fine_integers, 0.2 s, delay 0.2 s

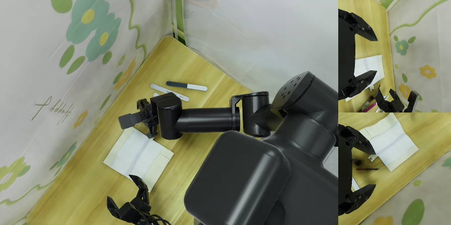R 331 -8 54, 15 23 -96, 82 -57 0, 103. L 255 233 162, 79 -11 -60, -14 -99 -1, 103. Camera 207 1 1316, 5 -8 -100, -80 -60 1
33118,-819,5440,-26460,-13914,-3681,10300,25507,23338,16219,27599,-2052,13731,10300

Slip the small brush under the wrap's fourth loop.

32997,-771,4798,-26514,-13793,-3786,7108,25497,20952,13834,26445,-5715,12622,9079
